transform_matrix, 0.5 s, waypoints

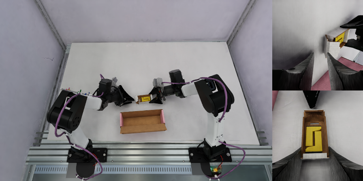R 315 -24 18, -8 95 -30, 100 9 0, 45. L 302 89 22, 44 -68 -58, 10 -61 79, 23. Camera -167 21 946, 50 4 -87, 0 -100 -4
right matrix: -0.030 0.996 -0.082 0.315 0.303 0.087 0.949 -0.024 0.953 0.003 -0.304 0.018; gripper: 0.045
left matrix: 0.892 0.098 0.441 0.302 0.404 -0.611 -0.681 0.089 0.203 0.785 -0.585 0.022; gripper: 0.023

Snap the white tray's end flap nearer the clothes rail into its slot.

right matrix: -0.027 0.996 -0.082 0.315 0.304 0.087 0.949 -0.024 0.952 0.001 -0.305 0.018; gripper: 0.038
left matrix: 0.889 0.088 0.450 0.306 0.407 -0.603 -0.686 0.086 0.211 0.793 -0.572 0.024
